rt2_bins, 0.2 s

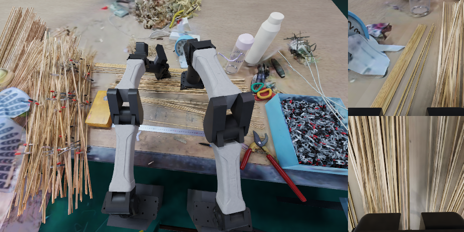R 501 18 67, 17 2 -98, -98 -2 -17, 1. L 629 98 12, 39 -79 -47, -92 -38 -13, 13. Camera 75 10 598, 45 5 -89, 10 -100 0

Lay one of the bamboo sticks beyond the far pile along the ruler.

0 123 125 132 128 129 126 255 128 128 126 128 128 128 209
